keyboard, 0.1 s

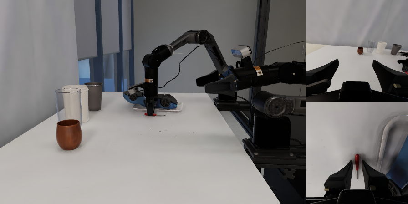R -10 303 1081, -1 100 2, 15 -2 99, 25. L 145 116 697, -99 15 -4, -4 1 100, 100. Camera 321, 0 23 97, 100 0 0

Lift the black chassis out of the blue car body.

R> a1 r23 w2 k1 j1 z2
